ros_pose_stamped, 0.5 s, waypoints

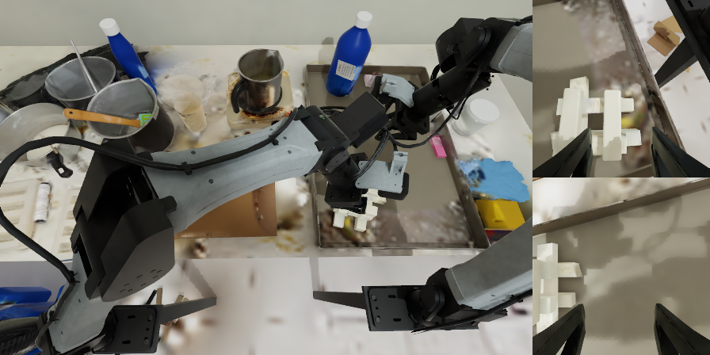R 378 -297 149, 14 40 -91, 94 -33 -1, 58. L 208 -213 137, -24 -59 -77, -94 34 2, 49. Camera 53 -4 599, 42 -3 -91, -6 -100 0
right_pose: {position: {x: 0.3776, y: -0.2970, z: 0.1493}, orientation: {x: -0.797, y: -0.563, z: -0.176, w: 0.128}}
right_gripper: {position: 0.0575}
left_pose: {position: {x: 0.2078, y: -0.2135, z: 0.1370}, orientation: {x: 0.542, y: -0.769, z: 0.184, w: 0.284}}
left_gripper: {position: 0.0487}

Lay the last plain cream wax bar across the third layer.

right_pose: {position: {x: 0.3773, y: -0.2969, z: 0.1493}, orientation: {x: -0.797, y: -0.563, z: -0.176, w: 0.128}}
right_gripper: {position: 0.0585}
left_pose: {position: {x: 0.1783, y: -0.1421, z: 0.1689}, orientation: {x: 0.547, y: -0.766, z: 0.190, w: 0.279}}
left_gripper: {position: 0.0580}
